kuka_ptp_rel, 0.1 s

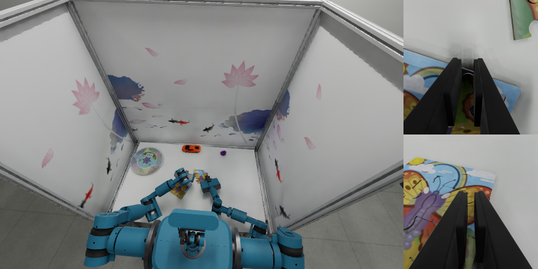R joints 121 -90 13 78 -26 -57 -108, 538 -38 18, 82 29 -49, 34 -94 1, 5. L joints -114 -101 146 -94 -3 105 -47, 502 125 26, 26 -5 -96, -18 -98 0, 10. Camera -83 -29 1294, 65 4 -76, 8 -100 1

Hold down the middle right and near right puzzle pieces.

R: GRIP(4.1)
L: PTP_REL {A1 -0.08, A2 -0.37, A3 0.01, A4 0.65, A5 0.38, A6 -0.08, A7 -0.58}
L: GRIP(5.7)
